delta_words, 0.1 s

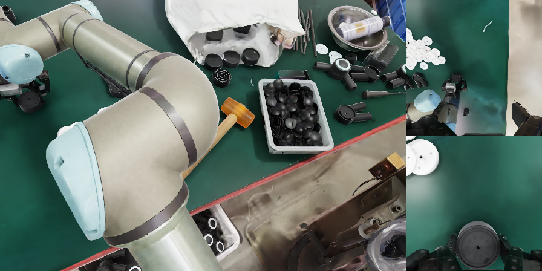R -363 763 514, 0 100 0, -95 0 -31, 58. L -385 334 187, -14 86 49, -95 1 -30, 87. Camera 781, 12 86 50, 99 -14 0

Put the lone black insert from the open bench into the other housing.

R right 3 up 14 away 1 close 13
